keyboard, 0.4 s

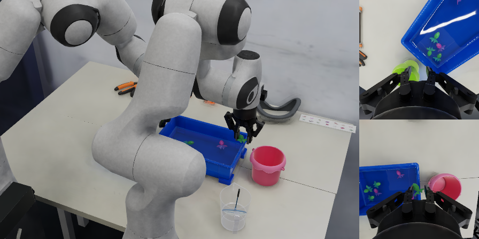R 213 999 1222, 5 100 7, 89 -1 -46, 32. L -69 1001 1328, -17 98 8, 33 13 -94, 44. Camera 1130, 0 60 80, 100 0 0

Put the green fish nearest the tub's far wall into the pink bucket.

R> d68 r10 s45 k4 j2 x31 L> d54 f14 s27 i1 e22 j7
